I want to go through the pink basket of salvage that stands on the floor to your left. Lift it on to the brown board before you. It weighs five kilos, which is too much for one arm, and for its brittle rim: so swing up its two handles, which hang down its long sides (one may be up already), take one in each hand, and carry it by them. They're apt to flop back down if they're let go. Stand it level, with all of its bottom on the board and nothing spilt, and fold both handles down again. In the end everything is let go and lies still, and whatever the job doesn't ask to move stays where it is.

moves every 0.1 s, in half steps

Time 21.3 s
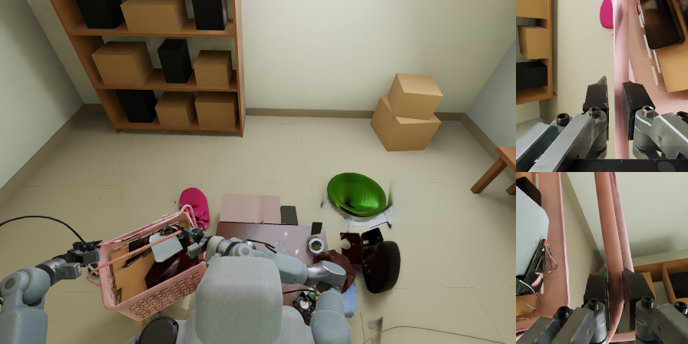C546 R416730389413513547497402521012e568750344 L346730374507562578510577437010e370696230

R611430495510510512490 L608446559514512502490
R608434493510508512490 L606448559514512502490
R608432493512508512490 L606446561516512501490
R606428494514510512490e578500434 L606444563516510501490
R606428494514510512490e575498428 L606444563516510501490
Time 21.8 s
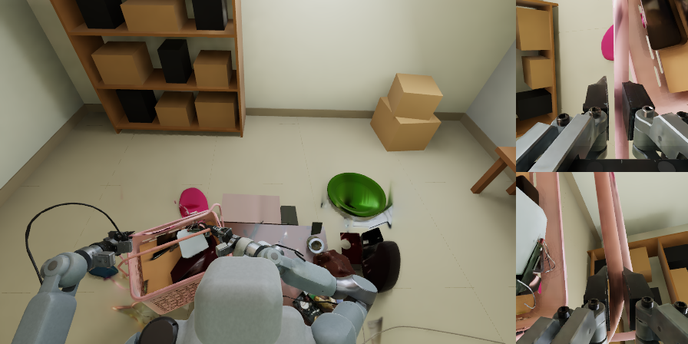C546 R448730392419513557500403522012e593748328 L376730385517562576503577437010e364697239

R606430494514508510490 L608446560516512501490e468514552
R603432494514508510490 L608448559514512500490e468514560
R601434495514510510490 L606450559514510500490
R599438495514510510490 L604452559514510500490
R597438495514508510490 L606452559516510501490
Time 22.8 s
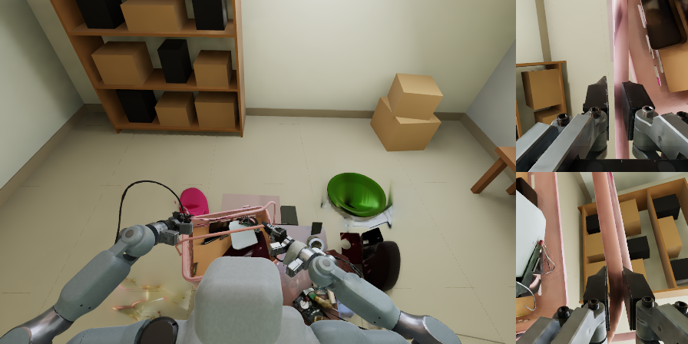C546 R504729396433512573506403521012e627719287 L432730405533562571490578438010e351696280

R577454499515506505490 L591462555514508498490
R569458498515504505490 L583464555514508498490
R563464501513504504490 L579464555514506498490
R553470501511504504490 L568468553516504497490
R547472500511504504490 L561468550516504497490
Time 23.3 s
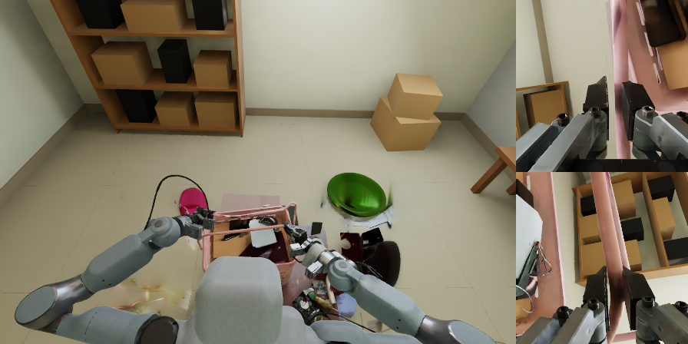C546 R524731398438511578507402519012e631694278 L453734412538562568485577439010e353695303

R534478498509502507490 L550472544516504497490e514484556
R526484500509500507490 L542474541514502498490e514482546
R512486498509498507490 L525478536512500498490
R504488497511498504490 L516488532512498498490
R495492497509498505490 L508496523510498498490
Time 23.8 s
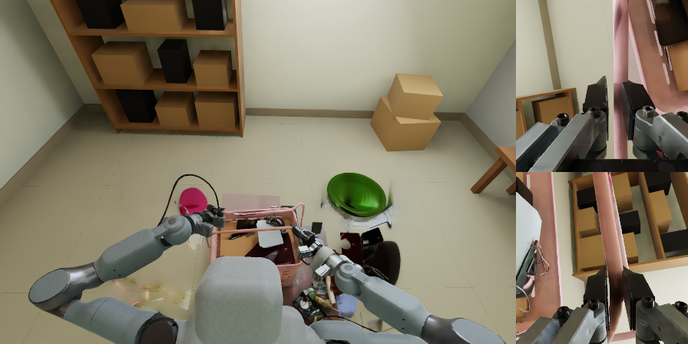C546 R531734398440508580508402516012e630688277 L461736417540559571484580443011e356694313

R491500497507498505490 L504504513506500499490
R489506498 L505510507
R491514495 L505516503
R490512492 L506514497
R490510490 L505512495
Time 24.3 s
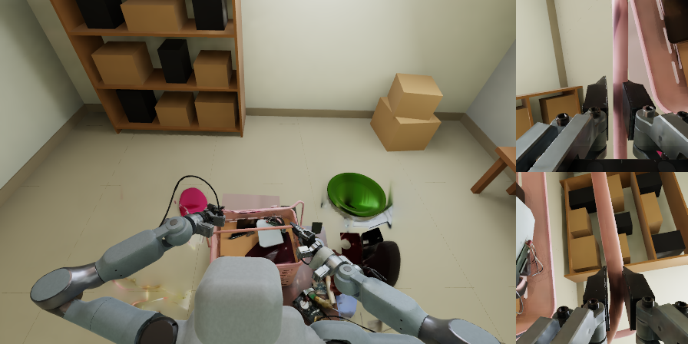C546 R532734399440504580510401512012e631691277 L461736419540556573484582445011e356695313

R490510490 L505512493
R490510490 L505512493
R490510490 L505512493
R490510490 L505512493
R490510490 L505512493
R490510490 L505512493
R490510490 L505512493
R490510490 L505512493
R490510490 L505512493
R490510490 L505512493
R490510490 L505512493
R489512486500498502490 L506514497491500497490
R490512479502498502490 L504516501485498496490
R492514465506496501490 L501520508471498495490
R493516450510494500490 L500522512458496493490
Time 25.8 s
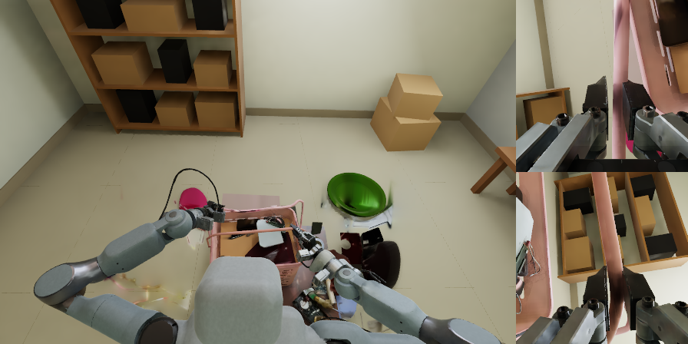C546 R532734396440499580510401506012e631690277 L461737421540563566488575435011e358693318

R496522444506494501490 L498522514452494494490
R498524443 L496522515451494496490
R501528445 L493520509449494499509
R501530447 L491518506449492499500e539460558
R502532451 L484514499455490498514e532460543
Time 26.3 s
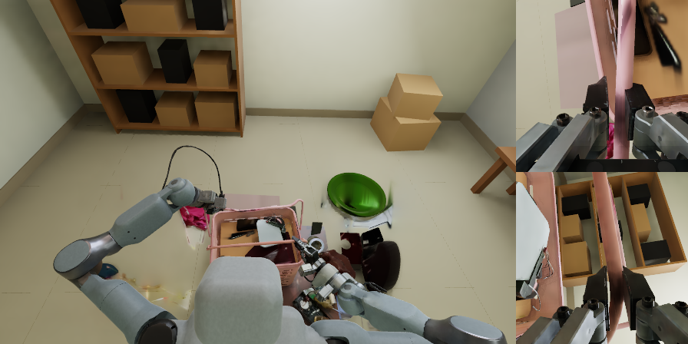C546 R533739384438497579510401503012e630682278 L461742421540585534492540409012e366687332

R502534453494498503490 L471498507465484498514
R500536455494498501514 L462490505468478491527
R500538455 L457490499467476487519
R499540458494500501507 L454492506475474484528
R499542458494500501500 L459492511483474483520e486488478
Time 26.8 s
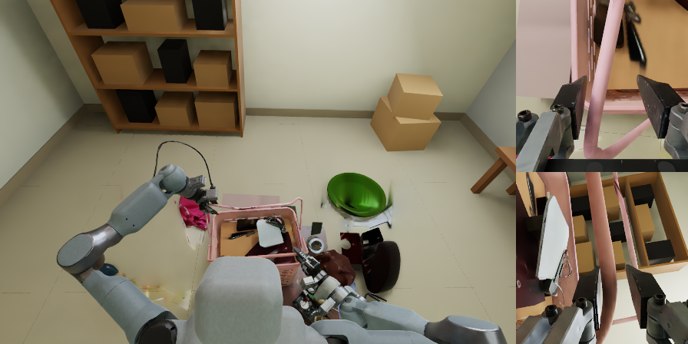C546 R534747375438498579510401505022e630681278 L453742419545588516511512401047e367685334

R499542460496498501505 L466502512488470478529e478496467
R500544464496498499507 L465506518492468477520
R500546467496500499512 L472518515493466473524
R500544467496500499508 L484526515495464470515
R499546470498500498508 L490536512493464471516
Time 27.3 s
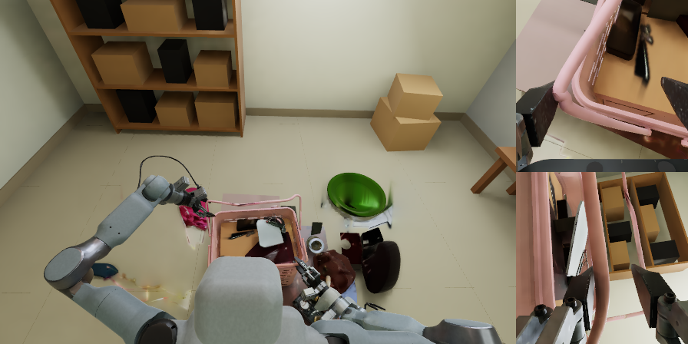C546 R535756369438499579508400505034e630685279 L447745423560576525540499408082e361690324

R499544472 L500540510493464473509e479520461
R498546474500502498500 L504548510491464473510e484514466
R498548478502502498500 L505556507490466475506
R495550483502502500500 L508562511488464476507
R497550484502502498500 L510568512485464474505
